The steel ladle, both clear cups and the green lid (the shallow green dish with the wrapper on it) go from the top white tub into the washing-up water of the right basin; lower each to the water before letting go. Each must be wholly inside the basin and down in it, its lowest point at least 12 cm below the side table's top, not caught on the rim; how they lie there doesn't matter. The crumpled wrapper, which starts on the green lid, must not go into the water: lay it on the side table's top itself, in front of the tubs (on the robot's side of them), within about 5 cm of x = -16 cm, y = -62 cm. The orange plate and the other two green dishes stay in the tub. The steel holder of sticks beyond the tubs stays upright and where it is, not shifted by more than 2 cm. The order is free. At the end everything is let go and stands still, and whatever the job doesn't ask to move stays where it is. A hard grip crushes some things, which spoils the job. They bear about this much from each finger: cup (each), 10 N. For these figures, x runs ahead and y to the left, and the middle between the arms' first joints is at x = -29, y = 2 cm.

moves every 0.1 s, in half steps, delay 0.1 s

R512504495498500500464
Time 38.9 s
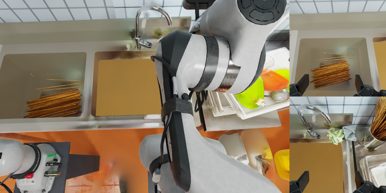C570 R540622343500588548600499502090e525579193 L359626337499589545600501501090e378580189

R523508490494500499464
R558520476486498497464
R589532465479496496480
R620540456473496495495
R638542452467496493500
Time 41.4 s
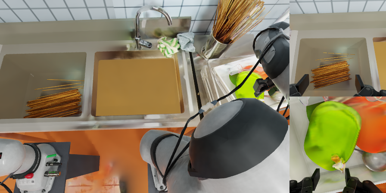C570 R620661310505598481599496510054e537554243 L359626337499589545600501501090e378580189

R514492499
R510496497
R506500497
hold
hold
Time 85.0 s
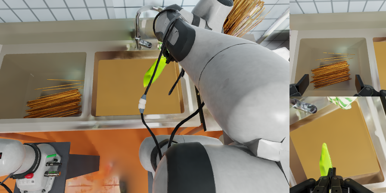C570 R525672352475597507591525467003e530553244 L359626337499589545600501501090e378580189

R498662482494514482497
R494662484494514484497
R488660485493514487497
R485644487493508491497
R483630490493504493497
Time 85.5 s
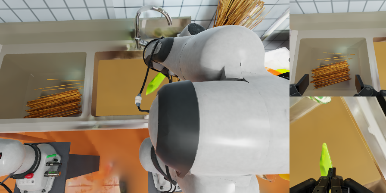C570 R527701350486599508588516455003e528554265 L359626337499589545600501501090e378580189

R483618492496498496497
R483610496498492498497
R486588499498490500497
R486570503498490500497
R486540505500490500497
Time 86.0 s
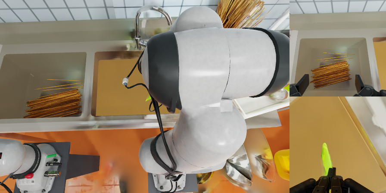C570 R527721348489599506587512452003e526559286 L359626337499589545600501501090e378580189

R487518507500490502497
R486502505500488502497
R488492503502488502497
R488490501502488502497
R488492497502490502497
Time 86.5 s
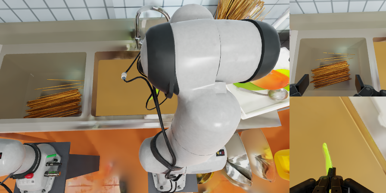C570 R527725349489599506587512453003e526562292 L359626337499589545600501501090e378580189

R488492497500492502497
R492492497
R494492499
R496492498
R496492498
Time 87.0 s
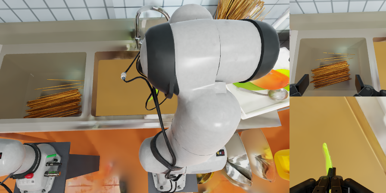C570 R526725349489599506589512456003e526562292 L359626337499589545600501501090e378580189

R496492498
R498492498
R500494498
R502498496
R504500496
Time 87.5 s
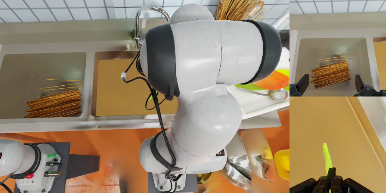C570 R525723350488599506589513456003e526561291 L359626337499589545600501501090e378580189

R503502494
R503502494
R503502494
R503502494
R501502494
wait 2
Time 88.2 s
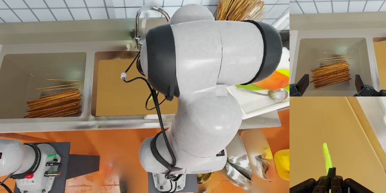C570 R525724349488599505589513456003e526561291 L359626337499589545600501501090e378580189

hold
hold
hold
hold
R500500502502500500540
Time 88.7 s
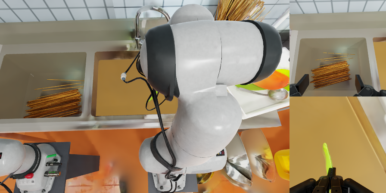C570 R525724349488599505589513456003e526561291 L359626337499589545600501501090e378580189

R500500502502500500540
R500486502502500500540
R500472500500500500532
R500432500500500500519
R497398494500502502506
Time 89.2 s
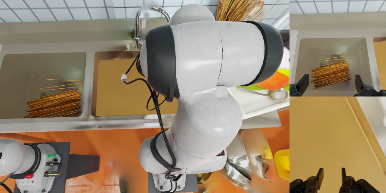C570 R526722350489599505590512457046e526559285 L359626337499589545600501501090e378580189

R495362490502506502500
R492338483506508501500
R494326477510512501500
R495326472512516501500
R503328470512518499500
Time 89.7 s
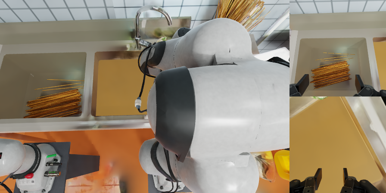C570 R524695349490599508588513454046e528554258 L359626337499589545600501501090e378580189

R507334471514518497500
R511336475514518495500
R514338476513518493500
R528340479513520493500
R538340482515522492500
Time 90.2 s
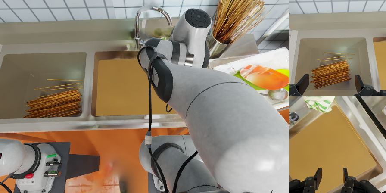C570 R525666344492598517583516446046e527559224 L359626337499589545600501501090e378580189

R565346489515524492500
R584352491515524492500
R612380495515524492500
R632404497513522493500
R649440499512520495500
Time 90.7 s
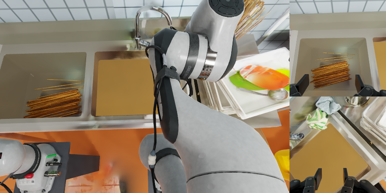C570 R540643341500596529575519436046e522568206 L359626337499589545600501501090e378580189

R655466502510516495500
R659492504510514495500
R660510510512514495500
R656540510511514493500
R650568511509516493500
